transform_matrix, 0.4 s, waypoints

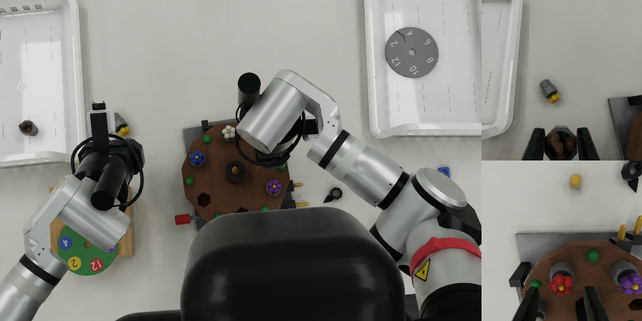R 364 -57 112, 0 0 -100, -100 -8 0, 45. L 374 230 129, 60 -5 -80, -1 -100 5, 30. Camera 134 10 1181, 18 -1 -98, -7 -100 0
right matrix: 0.083 -0.997 -0.004 0.364 -0.997 -0.083 0.005 -0.057 -0.005 0.004 -1.000 0.112; gripper: 0.045
left matrix: 0.800 -0.009 0.600 0.374 0.025 -0.999 -0.048 0.230 0.599 0.053 -0.799 0.129; gripper: 0.030

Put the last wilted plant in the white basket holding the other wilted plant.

right matrix: 0.082 -0.997 -0.004 0.364 -0.997 -0.082 0.004 -0.057 -0.005 0.004 -1.000 0.112; gripper: 0.046
left matrix: 0.686 0.468 0.557 0.455 0.425 -0.879 0.215 0.339 0.590 0.088 -0.802 0.114; gripper: 0.000
